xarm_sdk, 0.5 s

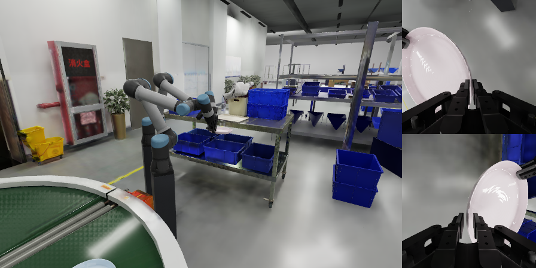R 403 -274 237, 42 30 -86, 70 50 51, 15. L 483 -123 221, -2 -52 -85, -2 85 -52, 5. Camera -220 -1634 659, 34 89 -29, 93 -36 0
right.set_servo_cartesian([403.3, -273.9, 237.1, 149.0, 0.1, 125.3])
right.set_gripper_position(154)
left.set_servo_cartesian([482.8, -123.4, 221.1, -148.7, -1.7, -179.8])
left.set_gripper_position(46)

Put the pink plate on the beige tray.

right.set_servo_cartesian([387.2, -309.8, 261.9, 149.1, -0.1, 121.6])
right.set_gripper_position(256)
left.set_servo_cartesian([483.6, -121.6, 223.1, -148.6, -1.6, -179.7])
left.set_gripper_position(0)
